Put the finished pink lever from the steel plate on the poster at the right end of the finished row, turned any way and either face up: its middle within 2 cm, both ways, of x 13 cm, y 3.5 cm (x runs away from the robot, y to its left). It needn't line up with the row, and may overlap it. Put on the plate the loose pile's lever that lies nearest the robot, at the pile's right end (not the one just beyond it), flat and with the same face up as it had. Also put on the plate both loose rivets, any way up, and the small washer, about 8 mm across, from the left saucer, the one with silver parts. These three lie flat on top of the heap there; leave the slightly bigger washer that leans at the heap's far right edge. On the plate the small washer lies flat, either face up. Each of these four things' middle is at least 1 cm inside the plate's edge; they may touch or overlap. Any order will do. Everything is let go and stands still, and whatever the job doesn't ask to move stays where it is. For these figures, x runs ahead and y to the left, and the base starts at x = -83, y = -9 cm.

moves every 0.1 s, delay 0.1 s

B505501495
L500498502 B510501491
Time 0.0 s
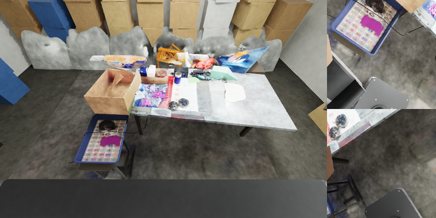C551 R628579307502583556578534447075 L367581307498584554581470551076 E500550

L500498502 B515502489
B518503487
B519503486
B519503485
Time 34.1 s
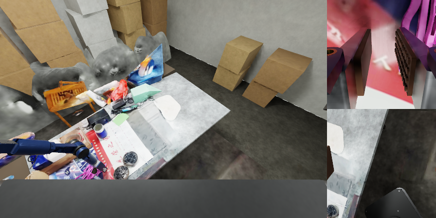C551 R627580310501583556578534448075 L393759315499600499408499540019 E500550

L500502500
L500502499
L500502499
hold
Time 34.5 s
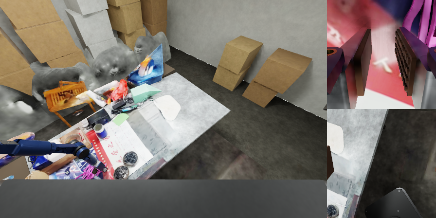C551 R627580310501583556578534448075 L393760315499600499408499540019 E500550

hold
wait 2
L500500501
L500501502
hold
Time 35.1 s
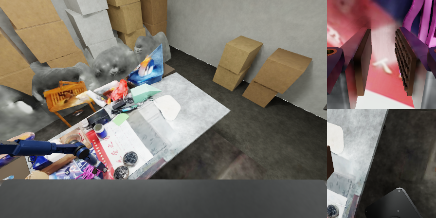C551 R627580310501583556578534448075 L392761315499600499408499540019 E500550

L500501500
hold
hold
hold
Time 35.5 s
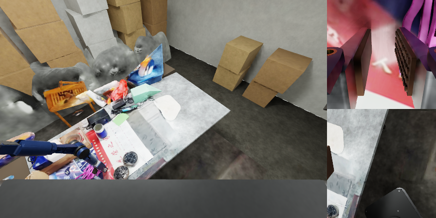C551 R627580310501583556578534448075 L393761315499600499408499540019 E500550

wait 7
L500501500
hold
hold
hold
hold
hold
L504500498
L508500497
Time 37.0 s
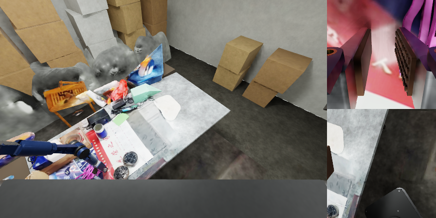C551 R627580310501583556578534448075 L393761315499600499408499540019 E500550

L505500498
L505500498
L506500497
L507499497
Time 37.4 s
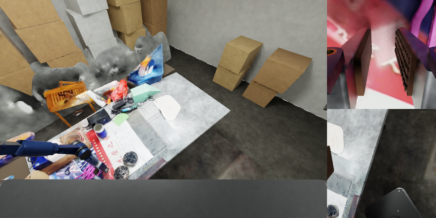C551 R627580310501583556578534448075 L395761314499600499408499540019 E500550

L505499498
L503499499
hold
L500498500
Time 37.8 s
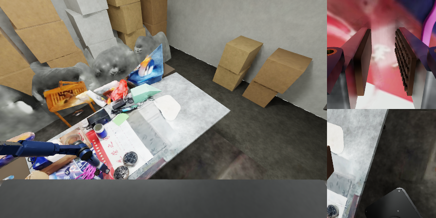C551 R627580310501583556578534448075 L397761313499600499408499540019 E500550

L500497500
L498498501
L496499502
L496499502
